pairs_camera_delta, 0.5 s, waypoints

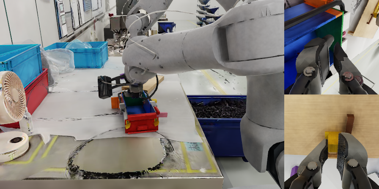R -19 -78 1139, 1 93 37, -36 35 -86, 12. L -35 -12 881, -14 34 93, -13 -94 32, 0. Camera 400, 0 -93 -38

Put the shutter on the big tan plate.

R: position x=-4 y=-1 z=+5 rotation rx=+0.0 ry=+0.6 rz=-0.3 grip=-12 | L: position x=+0 y=+0 z=+0 rotation rx=+0.0 ry=+0.1 rz=+0.0
